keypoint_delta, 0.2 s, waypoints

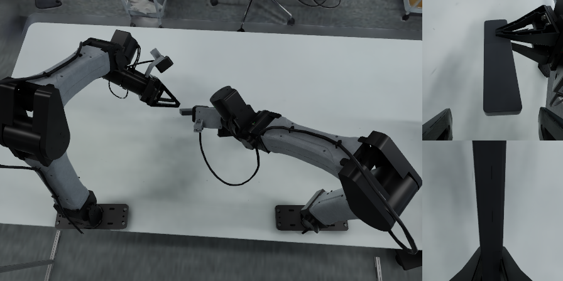R 24 730 346, -29 75 59, 2 -61 79, 13. L -110 689 361, 83 52 -22, 30 -73 -62, 68. Camera 817, 0 94 33, 100 0 0

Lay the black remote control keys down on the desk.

R500500500500492510500508490 L521507491501502507499499496
